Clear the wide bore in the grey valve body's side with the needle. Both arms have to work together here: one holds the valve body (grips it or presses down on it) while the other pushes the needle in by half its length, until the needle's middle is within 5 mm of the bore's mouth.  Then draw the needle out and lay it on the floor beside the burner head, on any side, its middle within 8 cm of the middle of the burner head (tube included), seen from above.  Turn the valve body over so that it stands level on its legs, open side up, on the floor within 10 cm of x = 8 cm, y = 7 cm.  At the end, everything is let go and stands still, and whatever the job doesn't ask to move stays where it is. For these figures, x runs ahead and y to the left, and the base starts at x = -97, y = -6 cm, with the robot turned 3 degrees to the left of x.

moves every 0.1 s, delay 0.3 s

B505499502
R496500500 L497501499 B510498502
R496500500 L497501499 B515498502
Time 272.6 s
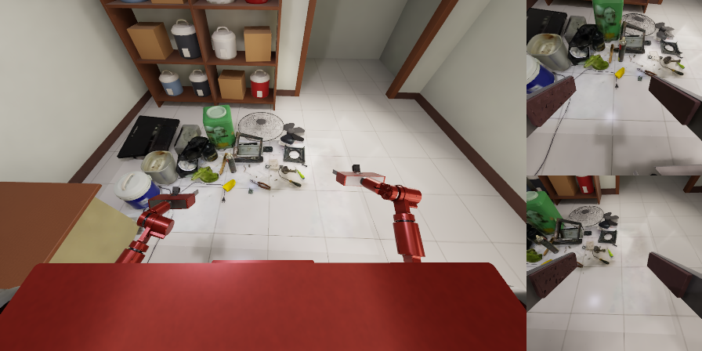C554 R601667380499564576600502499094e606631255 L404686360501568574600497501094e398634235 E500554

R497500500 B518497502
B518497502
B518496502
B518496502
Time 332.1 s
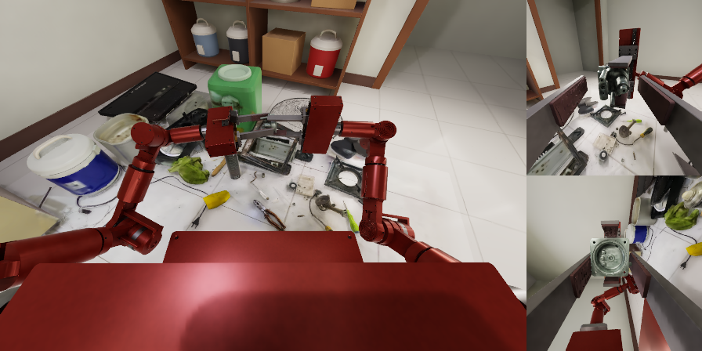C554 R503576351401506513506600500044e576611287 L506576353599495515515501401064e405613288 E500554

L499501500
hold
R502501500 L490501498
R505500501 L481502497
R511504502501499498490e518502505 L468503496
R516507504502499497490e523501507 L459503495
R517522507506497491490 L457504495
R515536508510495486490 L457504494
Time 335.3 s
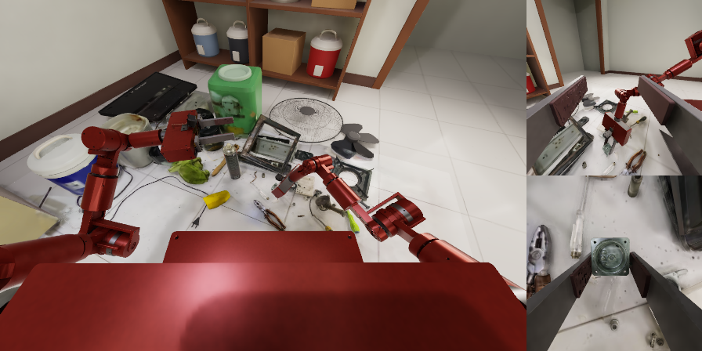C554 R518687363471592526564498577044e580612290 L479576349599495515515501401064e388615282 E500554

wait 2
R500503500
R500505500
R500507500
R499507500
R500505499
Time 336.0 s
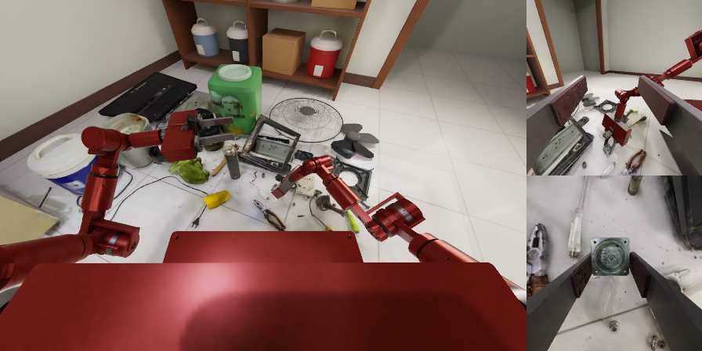C554 R518687364471592526564498577044e580612290 L479576349599495515515501401064e388615282 E500554

R500503499
R500502500
hold
hold
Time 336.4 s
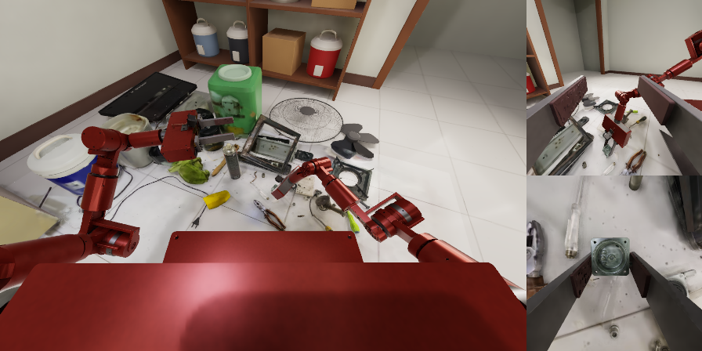C554 R518689364471592526564498577044e580612290 L479576349599495515515501401064e388615282 E500554

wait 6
R500501500500500500514
R500500500500500500506
R502494498500500500518
R504489497500500500511
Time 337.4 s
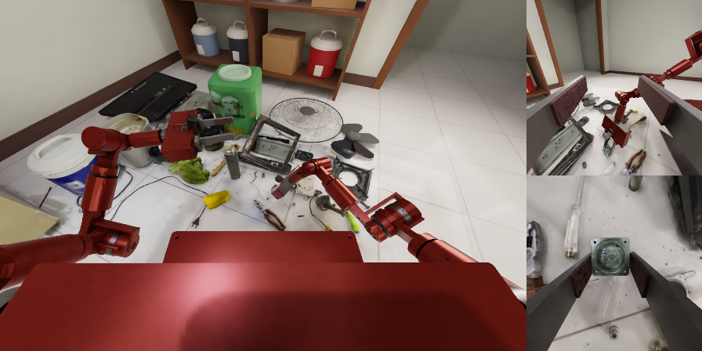C554 R517689364471592526564498577046e580612290 L479576349599495515515501401064e388615282 E500554

R506480495500500500505
R508471493
R509458493
R509448494
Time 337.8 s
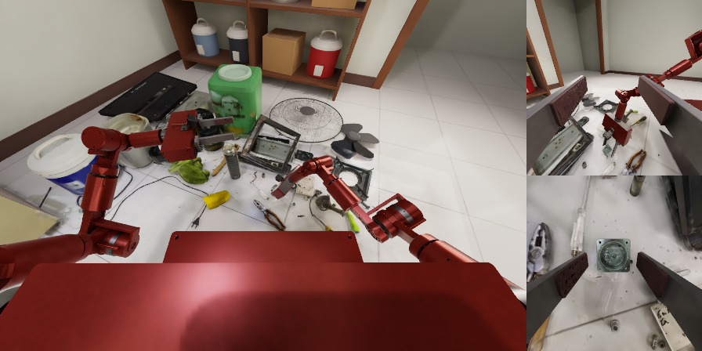C554 R518684362471592526563498578065e582613290 L479576349599495515515501401064e388615282 E500554

R507455496
R505467497
R502484498
R500496500
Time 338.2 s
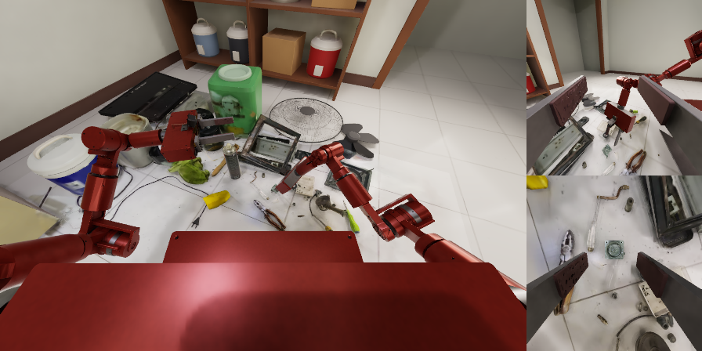C554 R521665360471592527563497578065e586612291 L479576349599495515515501401064e388615282 E500554

hold
hold
hold
hold
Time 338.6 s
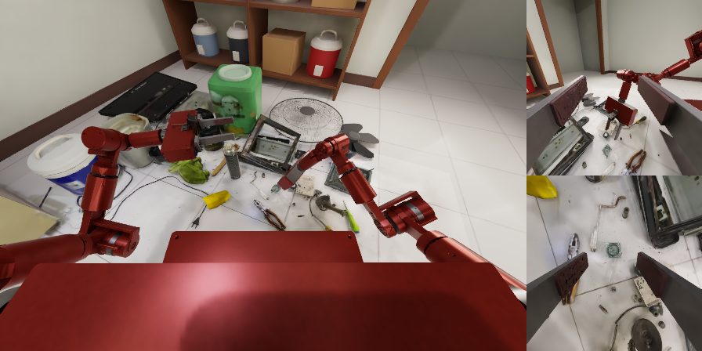C554 R522661359471592526563497578065e587611292 L479576349599495515515501401064e388615282 E500554

hold
hold
hold
hold
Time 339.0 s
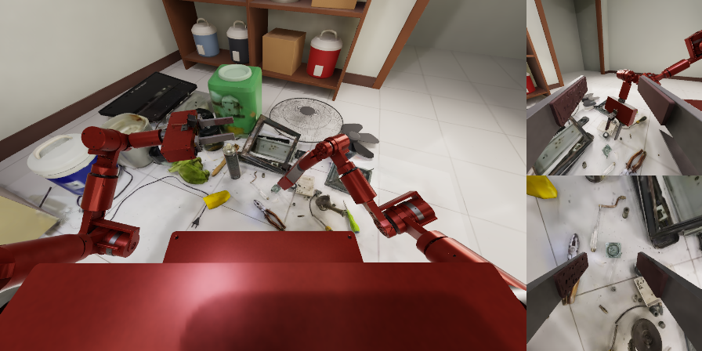C554 R522661359471592526563497578065e587611292 L479576349599495515515501401064e388615282 E500554

hold
hold
hold
hold
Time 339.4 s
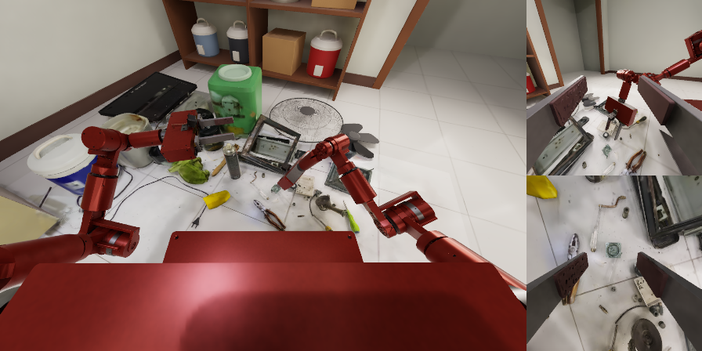C554 R522661359471592526563497578065e587611292 L479576349599495515515501401064e388615282 E500554

done
